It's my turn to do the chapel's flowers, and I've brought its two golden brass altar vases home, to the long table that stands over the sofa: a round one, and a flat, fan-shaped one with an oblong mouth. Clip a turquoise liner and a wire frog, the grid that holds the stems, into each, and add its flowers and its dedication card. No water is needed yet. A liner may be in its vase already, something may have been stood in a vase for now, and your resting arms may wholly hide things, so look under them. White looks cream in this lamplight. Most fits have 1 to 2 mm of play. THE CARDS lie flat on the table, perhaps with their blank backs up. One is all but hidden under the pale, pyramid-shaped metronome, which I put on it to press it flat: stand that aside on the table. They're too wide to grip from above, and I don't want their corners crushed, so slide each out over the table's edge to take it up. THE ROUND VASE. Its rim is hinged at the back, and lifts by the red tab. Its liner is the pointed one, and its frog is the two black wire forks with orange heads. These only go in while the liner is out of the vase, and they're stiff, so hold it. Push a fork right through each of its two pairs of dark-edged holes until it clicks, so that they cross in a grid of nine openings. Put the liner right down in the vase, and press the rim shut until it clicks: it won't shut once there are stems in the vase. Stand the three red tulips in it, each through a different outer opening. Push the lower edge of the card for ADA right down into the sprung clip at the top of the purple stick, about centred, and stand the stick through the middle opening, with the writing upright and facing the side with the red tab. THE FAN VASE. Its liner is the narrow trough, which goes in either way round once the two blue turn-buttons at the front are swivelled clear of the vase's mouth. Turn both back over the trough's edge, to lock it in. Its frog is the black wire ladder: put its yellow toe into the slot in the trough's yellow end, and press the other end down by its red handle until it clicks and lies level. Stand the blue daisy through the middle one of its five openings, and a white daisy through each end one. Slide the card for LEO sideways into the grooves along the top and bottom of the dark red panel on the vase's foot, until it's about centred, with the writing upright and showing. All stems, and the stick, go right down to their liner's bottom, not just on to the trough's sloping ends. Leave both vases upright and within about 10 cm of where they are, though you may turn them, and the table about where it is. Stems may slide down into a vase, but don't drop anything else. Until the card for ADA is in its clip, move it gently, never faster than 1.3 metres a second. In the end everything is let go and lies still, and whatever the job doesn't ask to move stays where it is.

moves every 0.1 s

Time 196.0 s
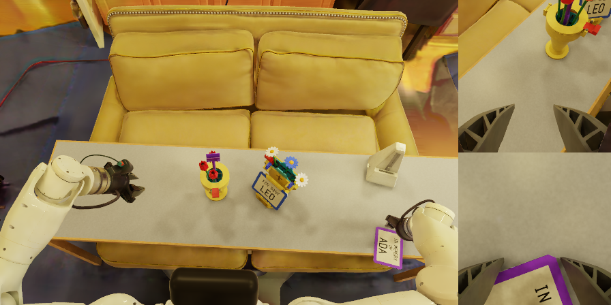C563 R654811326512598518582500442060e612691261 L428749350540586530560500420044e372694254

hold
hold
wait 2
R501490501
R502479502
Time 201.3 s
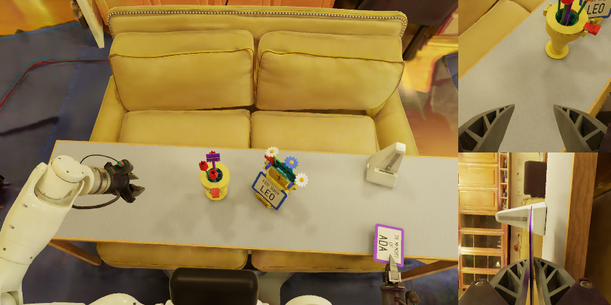C563 R638803304512495599505600505003e576752216 L428749350540586530560500420044e372694254

R456458520514481483498
R450462522513482485498
R446461524513483486498
R446461524512484487498
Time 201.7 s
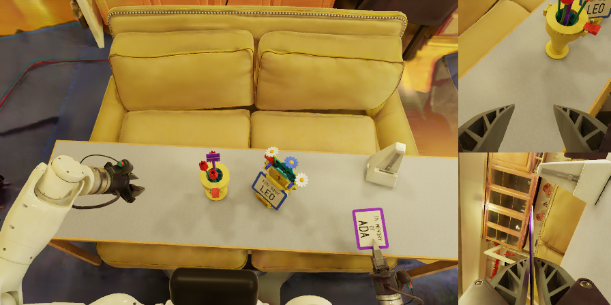C563 R617784315481475595526592529003e580751218 L428749350540586530560500420044e372694254

R445461523511485488498
R445462523511486488498
R444464523511487488498
R443465523511487489498
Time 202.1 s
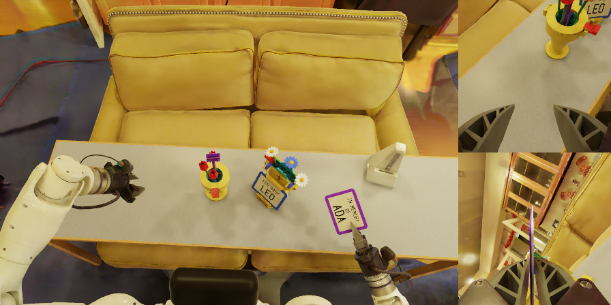C563 R595769325458467585534581548003e580750217 L428749350540586530560500420044e372694254

R443465523510487489498
R443464524510487489498
R443464524510487489498
R443465524510487489498
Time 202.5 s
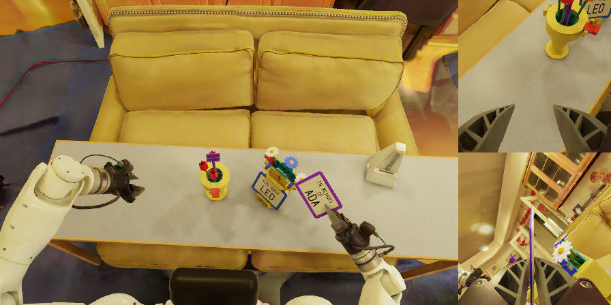C563 R572756336438466571536568564003e581751221 L428749350540586530560500420044e372694254

R442466523511488489498
R442466523511488489498
R442467523511487489498e513499533
R442467524511486489498e514497540
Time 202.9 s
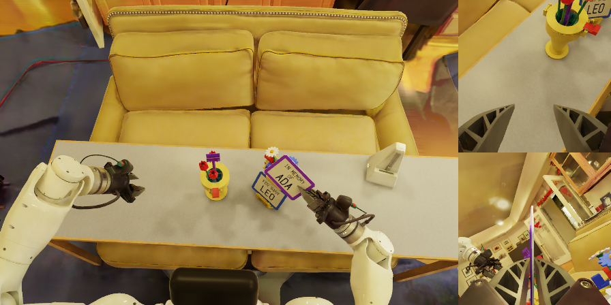C563 R550743347422469554534552579003e585751233 L428749350540586530560500420044e372694254

R441470523510486488498
R441470523511486488498
R442470523512486487498
R442472524512485487498
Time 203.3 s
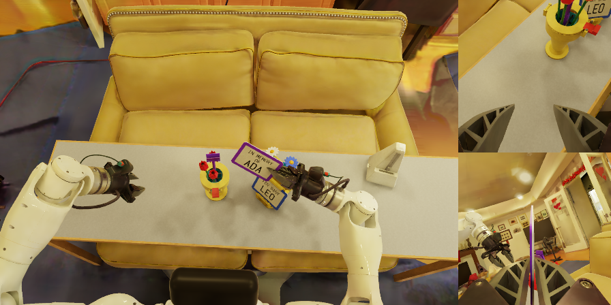C563 R526731357408478533525533591003e588749255 L428749350540586530560500420044e372694254

R443474525513484486498
R442475525514483485498
R446480523515481483498
R451484521515480483498
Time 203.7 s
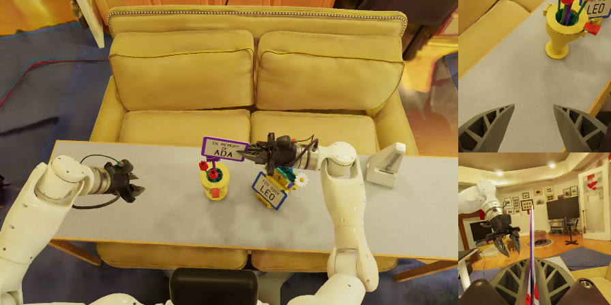C563 R503723367400498505505510599003e583739285 L428749350540586530560500420044e372694254

R467491517512485486498
R480497511509490490498e486461535
R493502506504496495498e497478515
R499503502500499497498
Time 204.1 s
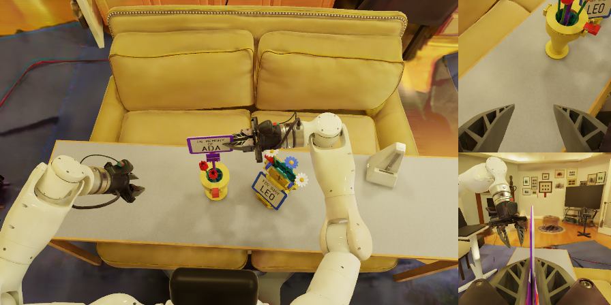C563 R496721371401509493493500600003e577727299 L428749350540586530560500420044e372694254

R502503501
R502501500
R502501500
R502501500
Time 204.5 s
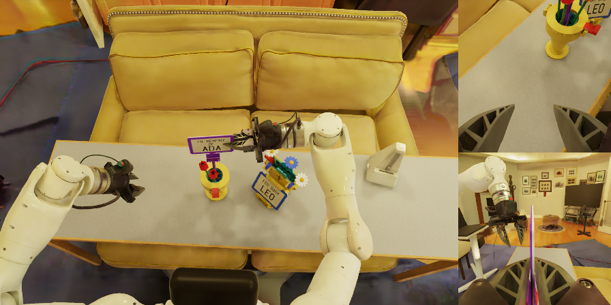C563 R496721371401510493493501600003e577727299 L428749350540586530560500420044e372694254

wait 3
R501505500
R501509500
R500512500
R500512499
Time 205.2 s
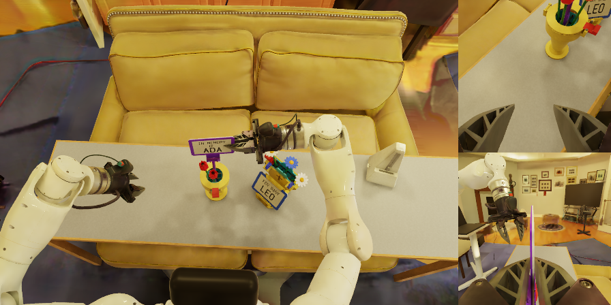C563 R497723372401510493493501600003e577727299 L428749350540586530560500420044e372694254

R500510499e507495499
R499508499e508492499
R500508501
R499506501
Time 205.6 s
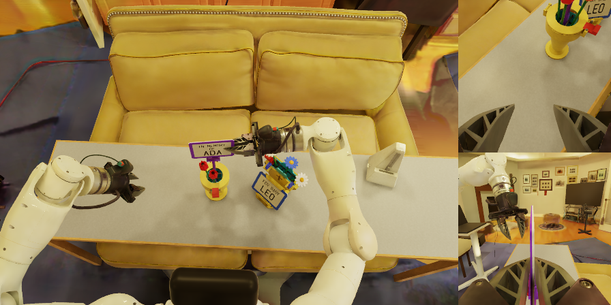C563 R497727371401510493493501600003e580726298 L428749350540586530560500420044e372694254

R500505501
R499506500
R499507500e504495500
R499507500e505494500
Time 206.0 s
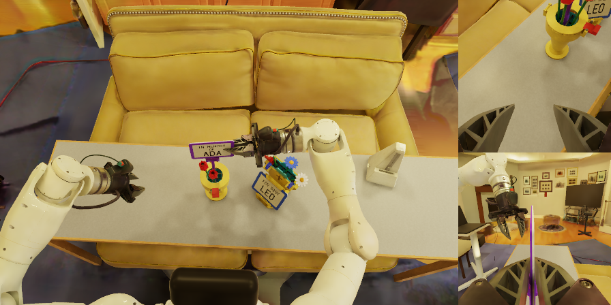C563 R496728371401509493493500600003e580725298 L428749350540586530560500420044e372694254

R500509501
R500510500
R500509500
R500504501
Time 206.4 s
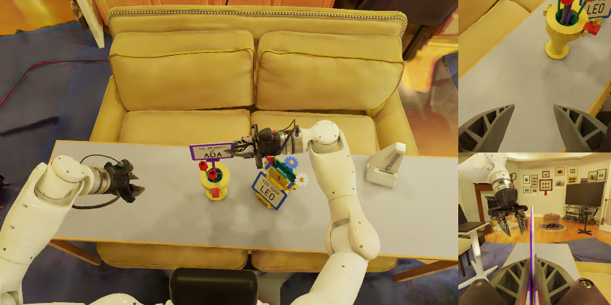C563 R497730371401510493493501600003e581725298 L428749350540586530560500420044e372694254

R500502501
R500502501
R499502500
R499502500
R499502500
R499502500
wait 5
R500501500499500500515
R500501500499500500515
R500500500499500500510
